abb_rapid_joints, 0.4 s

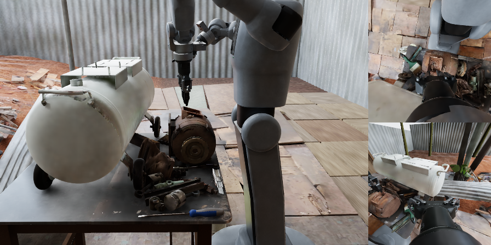R joints -142 48 112 122 54 -32 -49, 304 -462 343, 76 30 -58, 37 -93 1, 102. L joints 126 80 -90 -115 -34 10 51, 270 -72 235, -6 -13 -99, -22 97 -11, 27. Camera 327 1257 572, -4 -95 -30, -100 4 0
T_ROB_R: MoveAbsJ [-142.4,47.5,111.9,121.5,54.5,-32.2,-48.9], vmax, fine, tool0;
T_ROB_R: g_MoveTo 101.8;
T_ROB_L: MoveAbsJ [126.2,79.6,-89.7,-115.0,-34.0,9.9,50.6], vmax, fine, tool0;
T_ROB_L: g_MoveTo 26.9;

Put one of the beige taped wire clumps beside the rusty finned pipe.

T_ROB_L: MoveAbsJ [130.1,80.5,-92.5,-113.0,-33.5,13.9,53.8], vmax, fine, tool0;
T_ROB_L: g_MoveTo 25.6;
